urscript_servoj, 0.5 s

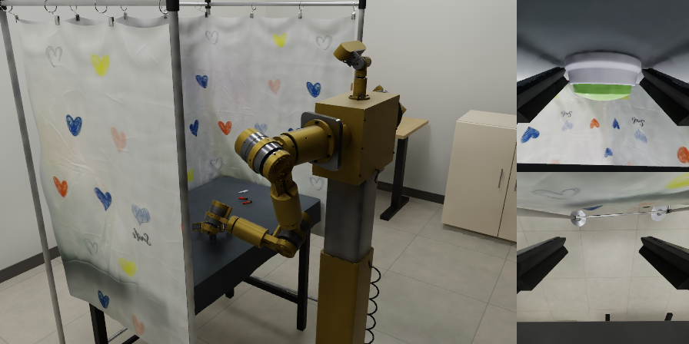R joints -52 33 86 -113 76 133 -44, 371 -457 145, 1 3 -100, 100 -1 1, 91. L joints 75 114 -113 -98 -27 69 -116, 480 165 11, 58 -69 -43, 76 65 -1, 91. Camera -675 1445 875, 55 -76 -34, -81 -59 0
servoj([-0.9035, 0.5774, 1.5034, -1.9765, 1.3273, 2.3293, -0.7648]) # right
rq_move(0) # right
servoj([1.3031, 1.9850, -1.9688, -1.7128, -0.4711, 1.2050, -2.0317]) # left
rq_move(0) # left

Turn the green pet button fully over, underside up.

servoj([1.3096, 1.9631, -1.9242, -1.6965, -0.4855, 1.1743, -2.0519]) # left
rq_move(131) # left
